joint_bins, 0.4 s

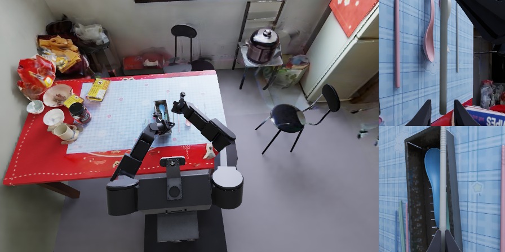R joints -55 10 56 -64 -88 -36 43, 616 5 118, 43 52 -74, 0 -82 -57, 3. L joints 29 -16 -33 94 84 35 -47, 495 17 118, 42 -74 -52, 0 -58 82, 20. Camera -181 -47 1259, 50 -3 -87, -8 -100 -1

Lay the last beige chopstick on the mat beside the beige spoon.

128 128 128 128 128 128 128 0 127 122 131 134 129 130 124 37
